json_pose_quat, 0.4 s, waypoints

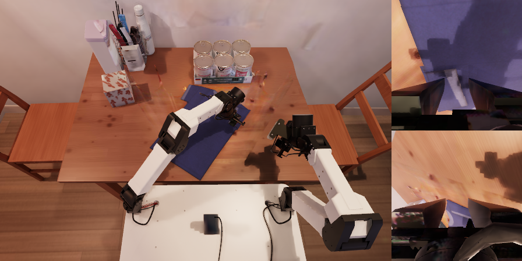R 259 -292 145, 57 1 -82, -72 48 -50, 35. L 398 -97 29, 25 -21 -94, 63 78 0, 35. Camera -169 39 958, 48 2 -88, 2 -100 -2
{"right": {"position": [0.259, -0.292, 0.145], "rotation": [0.262, -0.488, 0.819, -0.147], "gripper": 0.035}, "left": {"position": [0.398, -0.097, 0.029], "rotation": [0.156, 0.330, 0.929, -0.058], "gripper": 0.035}}

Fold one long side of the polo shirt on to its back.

{"right": {"position": [0.259, -0.293, 0.145], "gripper": 0.036}, "left": {"position": [0.398, -0.097, 0.028], "gripper": 0.036}}
